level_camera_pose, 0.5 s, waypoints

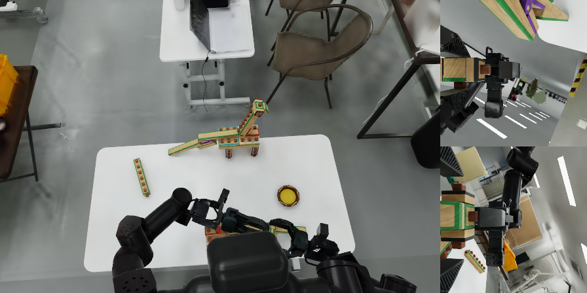R 150 1218 247, -96 -11 27, 21 40 89, 103. L 150 1212 249, 95 10 -30, 21 -91 37, 42. Camera 1464, -1 89 45, 100 1 0
R538805312404489527521540589103 L538803312595510470521409537042

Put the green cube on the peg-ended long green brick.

R536804312404489527520540590057 L538803312595510470521409537000
